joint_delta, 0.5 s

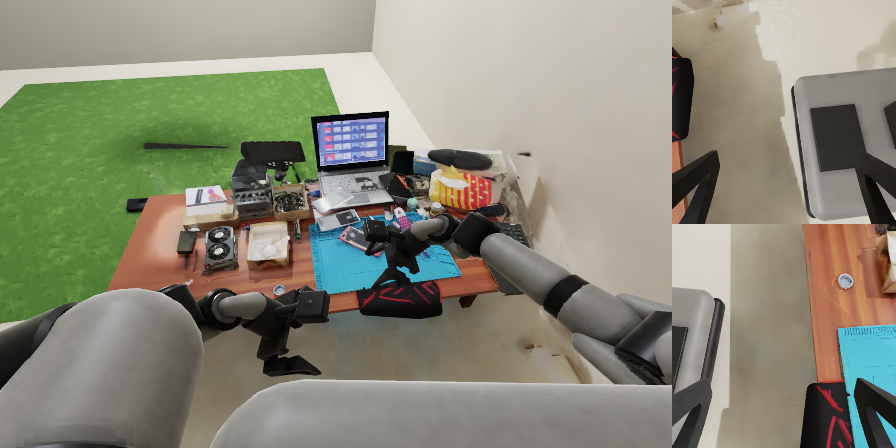R joints -17 28 -34 -88 -15 9 -67, 496 -27 306, -7 64 -77, 99 10 0, 89. L joints 20 78 -13 -142 6 9 -51, 301 85 357, -7 -71 -70, -99 11 -1, 89. Torso joints 480. Base. Camera 65 61 907, 68 0 -73, 1 -100 2

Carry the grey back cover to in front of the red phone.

L500500500500500500500499 B524493508
